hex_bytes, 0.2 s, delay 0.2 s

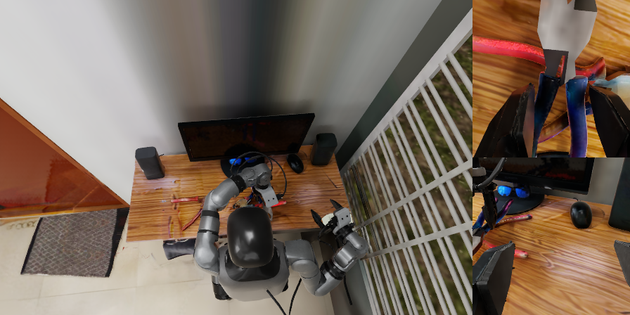R 309 947 289, -45 26 85, 89 2 46, 80. L 98 1038 352, 7 97 -24, -93 -2 -38, 42. Camera 1098, -1 89 46, 100 1 0

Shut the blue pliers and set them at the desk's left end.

8008008008008008000008027FA7F8800800800FFF
